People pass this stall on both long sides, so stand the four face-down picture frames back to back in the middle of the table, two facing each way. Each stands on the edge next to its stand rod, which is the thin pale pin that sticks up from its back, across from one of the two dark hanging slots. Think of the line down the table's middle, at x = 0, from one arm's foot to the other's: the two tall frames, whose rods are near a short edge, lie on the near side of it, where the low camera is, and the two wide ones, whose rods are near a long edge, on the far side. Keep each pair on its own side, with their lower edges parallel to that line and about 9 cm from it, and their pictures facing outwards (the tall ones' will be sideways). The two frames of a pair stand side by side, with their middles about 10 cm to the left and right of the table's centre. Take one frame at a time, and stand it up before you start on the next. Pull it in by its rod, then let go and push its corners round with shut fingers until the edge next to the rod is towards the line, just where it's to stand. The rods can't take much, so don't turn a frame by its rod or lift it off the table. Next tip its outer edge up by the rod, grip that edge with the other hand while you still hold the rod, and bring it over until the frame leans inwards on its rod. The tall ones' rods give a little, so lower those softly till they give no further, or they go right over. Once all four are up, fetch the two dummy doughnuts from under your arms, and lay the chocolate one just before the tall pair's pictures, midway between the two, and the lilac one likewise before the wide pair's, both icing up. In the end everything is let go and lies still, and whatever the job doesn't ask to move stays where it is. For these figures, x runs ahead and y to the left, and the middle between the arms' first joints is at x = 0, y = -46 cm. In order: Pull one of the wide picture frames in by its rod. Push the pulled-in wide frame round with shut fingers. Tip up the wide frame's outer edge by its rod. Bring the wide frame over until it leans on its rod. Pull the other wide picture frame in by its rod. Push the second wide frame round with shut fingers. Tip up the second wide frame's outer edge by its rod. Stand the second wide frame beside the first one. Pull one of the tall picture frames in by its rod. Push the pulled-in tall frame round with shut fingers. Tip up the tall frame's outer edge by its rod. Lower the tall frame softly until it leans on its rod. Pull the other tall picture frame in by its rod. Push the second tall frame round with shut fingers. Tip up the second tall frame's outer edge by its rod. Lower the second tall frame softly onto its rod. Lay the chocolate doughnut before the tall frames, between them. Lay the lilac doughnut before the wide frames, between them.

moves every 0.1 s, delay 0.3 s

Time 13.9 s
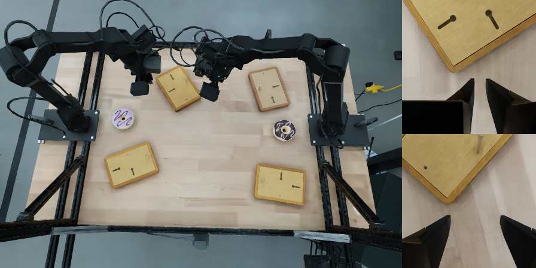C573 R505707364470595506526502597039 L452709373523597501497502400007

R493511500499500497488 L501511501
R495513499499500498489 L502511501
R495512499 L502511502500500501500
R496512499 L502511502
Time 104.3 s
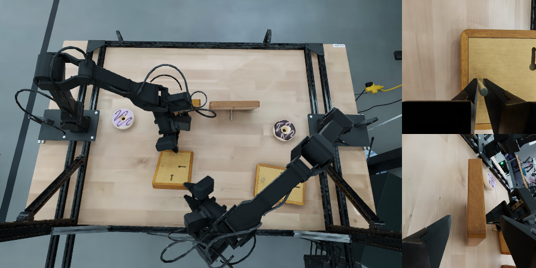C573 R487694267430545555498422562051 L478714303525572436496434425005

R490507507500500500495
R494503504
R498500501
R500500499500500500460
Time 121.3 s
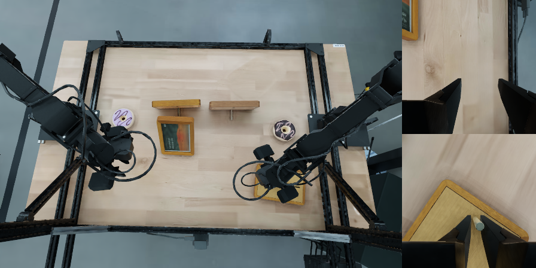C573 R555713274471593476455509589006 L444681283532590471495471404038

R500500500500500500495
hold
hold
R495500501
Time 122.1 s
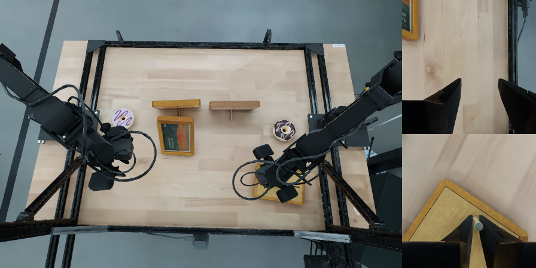C573 R553713275471593476455509589006 L444681283532590471495471404038

R486500501
R486499501
R485500502
R485499502
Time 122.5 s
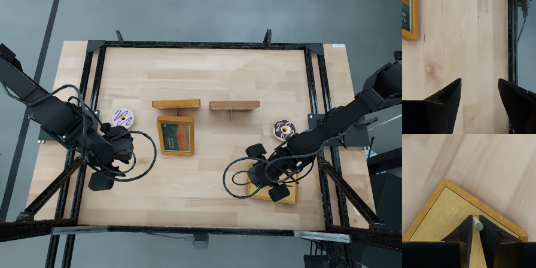C573 R547713275471593476455509589006 L444681283532590471495471404038

R486500501
R485499501
R484499501
R485499502
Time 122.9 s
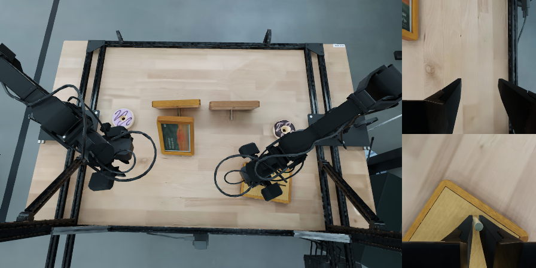C573 R542713276471593476456509589006 L444681283532590471495471404038

R485499500
R485499501
R485499501501500500495
R486500502 L506502498
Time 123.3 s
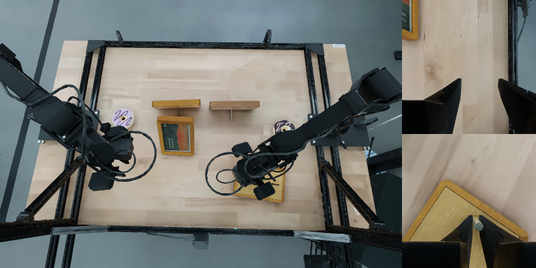C573 R536713276471593476456509589006 L444681283532590471495471404038

R486499500 L511503497501499499500
R485499501 L513504496
R485499501 L513504495501499499500
R485499501 L514504495
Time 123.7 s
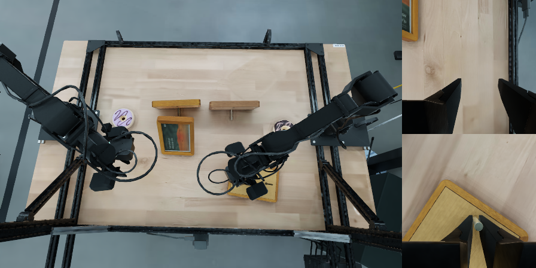C573 R530713277472593477456509589006 L446682282532590472496472404038

R485499501 L514504496501499499500
R485500501 L513504496
R485499501 L513505496501499499500
R485499501 L513505495
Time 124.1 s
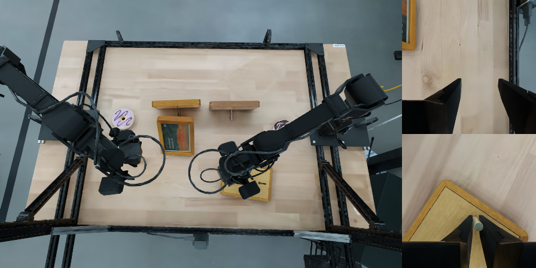C573 R525713277472593477456509589006 L451684280533590473497473404038

R485499501 L514503495501499498500
R486499501 L514504496
R486499501 L514504496
R485500502 L513505496501499499500
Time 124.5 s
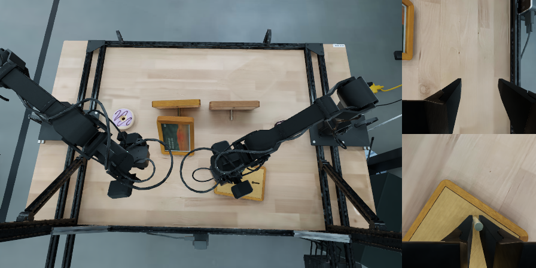C573 R519713278472593477456509589006 L456686279535590475497474403038

R484499502 L513505496
R491500501 L514504495501499498500
R497499500 L514504495
R500500500500500501515 L513504496
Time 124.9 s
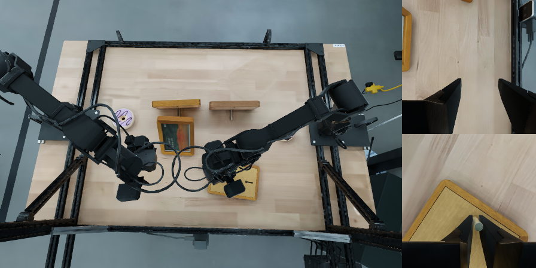C573 R513713278472593477456509589006 L461688277536590476498475403038

R500500500500500501515 L514504496501499499500
R504497502500500500512 L514505496
R508493504 L513505495501499499500
R510490504 L513505496
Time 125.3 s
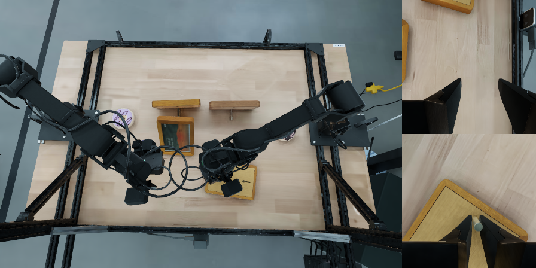C573 R512713278471593476456509589018 L467690276538590478499476403038

R510491505 L513504496501499499500
R510491504 L513505496
R510492505 L514504495501499498500
R511493504501502500500 L514504495
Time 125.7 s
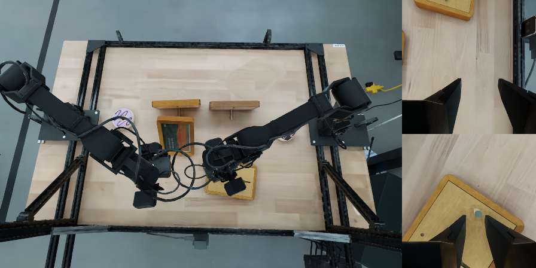C573 R515709280471593476456509589019 L472692274539590479500478403038

R513495504501504499500 L513504496501499499500
R514497504501505498500 L513505496501499499500
R513498504501506498500 L514504496
R514500503501506498500 L514504495501499499500
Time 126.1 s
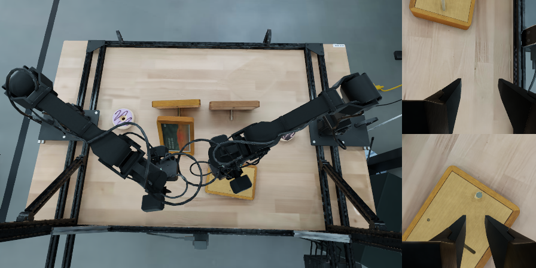C573 R520706281471593478458508590019 L477694272541589481500479402038

R514500503501506499500 L513505495
R514500503501507498500 L513506496501500499500
R513500504502507498500 L514504496501499498500
R514500503502507498500 L514504496
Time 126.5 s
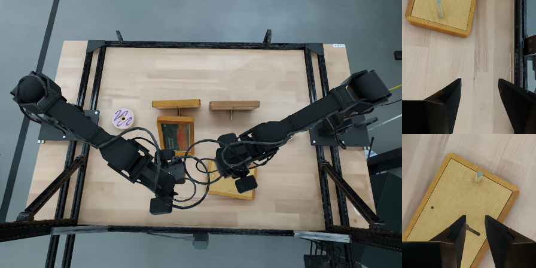C573 R525705282472594481465508593019 L482696270542589482501480402038

R514500503501507498500 L513505495
R514500503501506498500 L513505495501499499500
R513500503501506499500 L513504495
R508500502501504499500 L508502497
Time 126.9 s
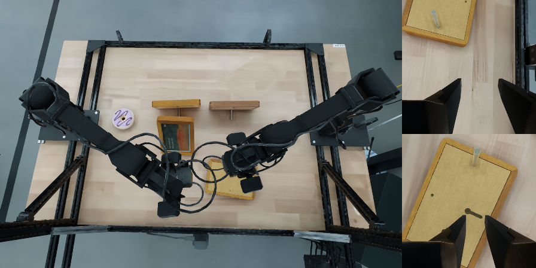C573 R530705283473595486474507596019 L488698269544589484501481402038

R507500501501504499500 L507502498
R508499502501504499500 L509503497501499499500
R509500502501504499500 L509503497
R509500502501504499500 L508503498
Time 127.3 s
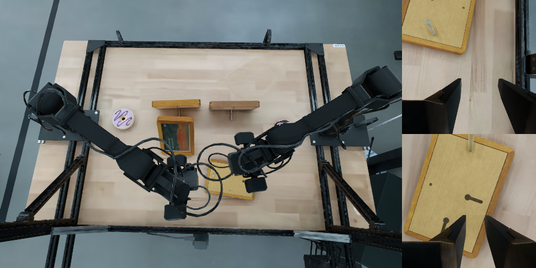C573 R534705284474596489481506598019 L491699267544588485502482402038

R508500502501504499500 L507502497
R508501502501504499500 L507502498501499499500
R506500501 L506502498
R506501501500503500500 L506502498
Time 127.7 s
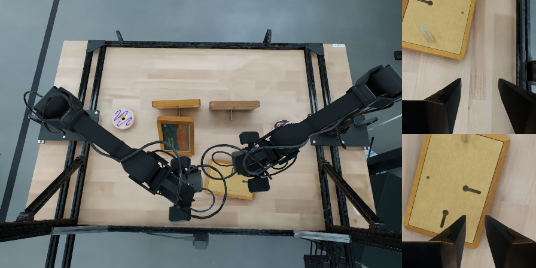C573 R538705285475597492487505599019 L495700267545588486503483402038

R505500501 L505502498
R505500501501502499500 L505502498
R504500501501502499500 L504502498
R504500501 L505502499
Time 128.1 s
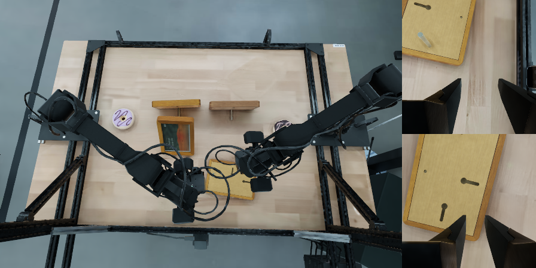C573 R540705285475597493491505599019 L497701266546588487503484401038

R505501501500502499500 L504501498
R505501501500502499500 L504501498500500499500
R505500502501503499500 L504501498
R504500501 L505501499
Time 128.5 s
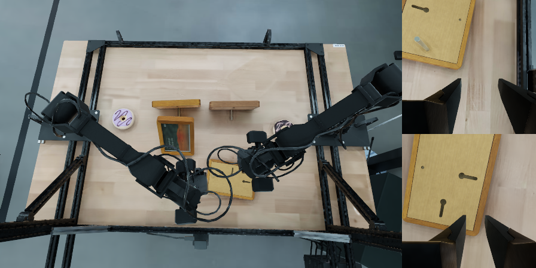C573 R542704285476597495493504600019 L499702265546588487503484401038

R504500501501502500500 L505501499
R504500501500502500500 L504501498501499499500
R504500501500502500500 L504501498
R503500501 L504501498
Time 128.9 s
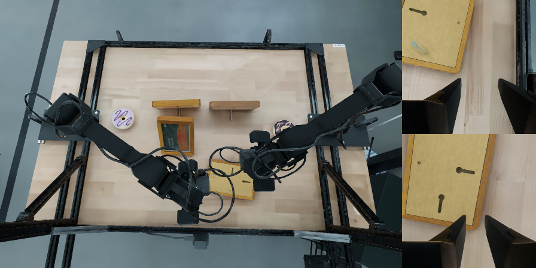C573 R543704286477597496496503600019 L500702265547587487503484401038

L502500499
hold
hold
hold
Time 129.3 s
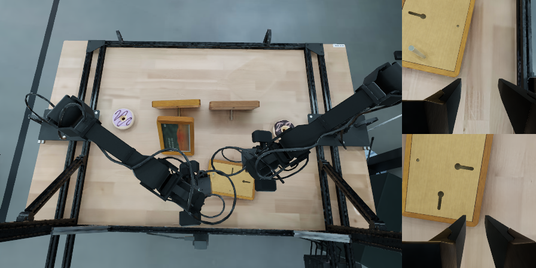C573 R545704286477597497498503600019 L501703264548587488503485401038

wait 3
R500504503500501499500 L504504500500501502489
R500507506500501497500 L507508499500501504489
R500508509500500497492 L509510498500501504485
R500508509500500497492 L509509498500501504491
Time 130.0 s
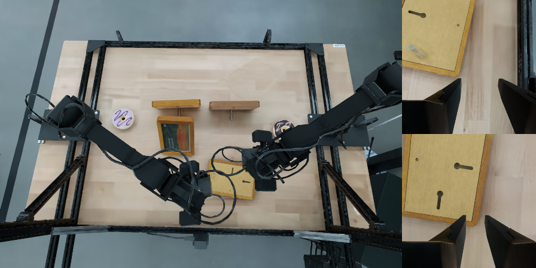C573 R545705286477597497498503600019 L502704264547587488504485401035

R500508508500499497491 L510509498500501504487
R500509508500500497495 L509509498499501504492
R501510507 L509510497499501504491
R500509507500500498500 L509511499500500504495
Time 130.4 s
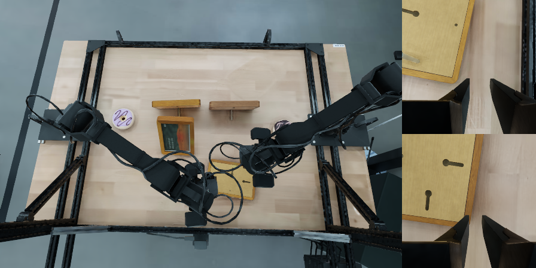C573 R545708290482598497499503600010 L505708264541590487503485401017

R500510505500499498494 L507511498500501503495
R500511502500499498494 L506511500500501502500
R499512500 L504512501500501502496
R499512498 L503512501
